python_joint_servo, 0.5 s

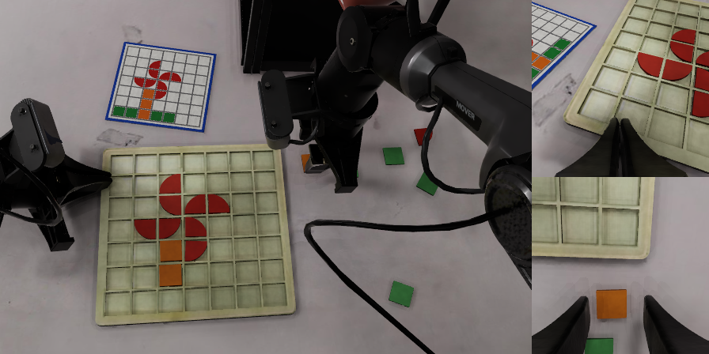R joints 21 121 -84 14 53 -83, 385 -137 31, 5 16 -99, 99 11 7, 38. L joints -3 124 -44 78 -52 -26, 347 118 15, 30 -77 -56, -93 -37 1, 0. Camera 5 -1 702, 45 -10 -89, -3 -99 10
right.servo_j([0.366, 2.118, -1.460, 0.238, 0.931, -1.449])
right.gripper.move(0.038)
left.servo_j([-0.050, 2.162, -0.774, 1.357, -0.914, -0.461])
left.gripper.move(0.000)

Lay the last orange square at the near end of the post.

right.servo_j([0.320, 2.151, -1.475, 0.271, 0.968, -1.497])
left.servo_j([-0.052, 2.194, -0.759, 1.373, -0.844, -0.466])
